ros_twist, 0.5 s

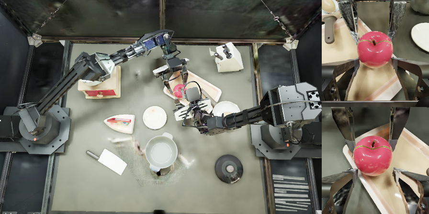R 147 -93 29, 75 32 -58, 39 -92 -1, 53. L 187 -71 28, -75 -32 -58, -39 92 1, 54. Camera -186 -8 1001, 28 1 -96, 2 -100 0

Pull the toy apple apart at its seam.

right_twist: {linear: {x: 0.008, y: 0.004, z: 0.000}, angular: {x: 0.00, y: 0.00, z: 0.00}}
right_gripper: {position: 0.054}
left_twist: {linear: {x: -0.009, y: -0.004, z: -0.001}, angular: {x: 0.00, y: 0.00, z: 0.00}}
left_gripper: {position: 0.054}
